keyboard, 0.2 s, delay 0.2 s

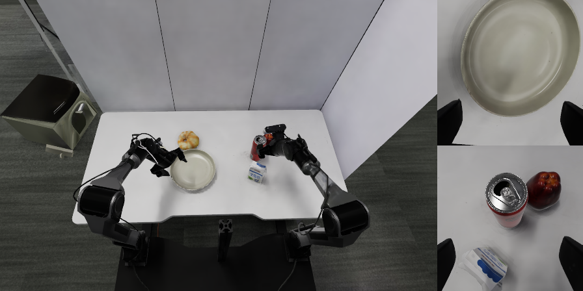R 218 861 541, -17 82 54, 96 2 27, 89. L -163 924 483, 37 92 15, 79 -39 48, 84. Camera 1060, 1 84 54, 100 -2 0

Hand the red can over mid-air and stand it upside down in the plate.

R> a2 f4 w4 x1 L> d2 r2 q1 l1
